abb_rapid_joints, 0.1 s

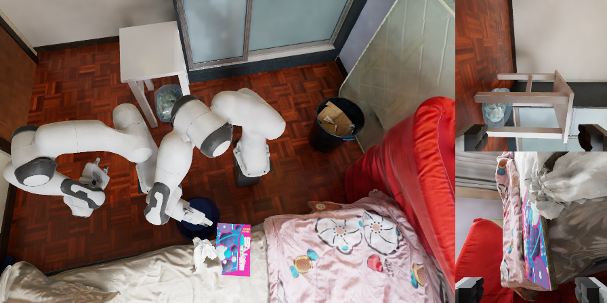R joints 121 40 -2 -122 61 95 -29, -346 24 48, -54 -80 -26, 14 22 -97, 77. L joints 105 61 2 -122 -57 93 138, 85 547 -70, 95 -31 -5, 5 -2 100, 77. Camera -542 -30 1188, 42 -7 -90, -18 -98 0
T_ROB_R: MoveAbsJ [120.6,40.2,-1.8,-121.5,60.8,95.3,-29.3], vmax, fine, tool0;
T_ROB_R: g_MoveTo 77.4;
T_ROB_L: MoveAbsJ [104.8,60.7,1.5,-122.2,-56.8,93.4,138.2], vmax, fine, tool0;
T_ROB_L: g_MoveTo 77.1;

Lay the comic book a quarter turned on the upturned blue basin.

T_ROB_R: MoveAbsJ [120.4,40.7,-1.6,-121.3,61.0,94.9,-29.4], vmax, fine, tool0;
T_ROB_R: g_MoveTo 78.0;
T_ROB_L: g_MoveTo 77.9;
